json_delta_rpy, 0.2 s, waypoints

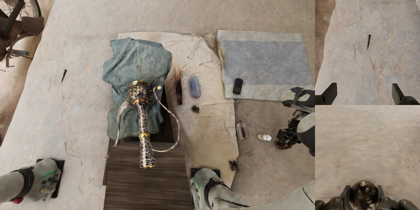R 222 -933 28, -82 13 -56, 13 99 5, 47. L 353 525 390, 47 0 -88, 1 -100 1, 88. Camera 298 -197 685, 20 3 -98, 5 -100 -2

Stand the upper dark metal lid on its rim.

{"right": {"position": {"x": -1.1, "y": 1.7, "z": -9.2}, "rotation": {"roll": 1.2, "pitch": 0.5, "yaw": 0.5}, "grip": 0.08}}
